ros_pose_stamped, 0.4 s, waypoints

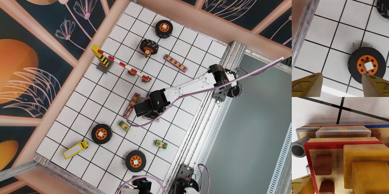R 306 16 77, 1 1 -100, 24 -97 0, 63. L 238 378 183, 54 17 -83, 29 -96 -1, 43. Camera 302 123 924, 8 -16 -98, -89 -46 0
right_pose: {position: {x: 0.3056, y: 0.0159, z: 0.0771}, orientation: {x: -0.992, y: -0.123, z: -0.006, w: 0.003}}
right_gripper: {position: 0.0630}
left_pose: {position: {x: 0.2382, y: 0.3775, z: 0.1828}, orientation: {x: -0.946, y: -0.139, z: -0.290, w: 0.046}}
left_gripper: {position: 0.0428}

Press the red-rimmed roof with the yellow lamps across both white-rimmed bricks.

right_pose: {position: {x: 0.3072, y: 0.0161, z: 0.0792}, orientation: {x: -0.993, y: -0.120, z: -0.015, w: 0.004}}
right_gripper: {position: 0.0509}
left_pose: {position: {x: 0.2382, y: 0.3775, z: 0.1827}, orientation: {x: -0.945, y: -0.141, z: -0.290, w: 0.047}}
left_gripper: {position: 0.0438}
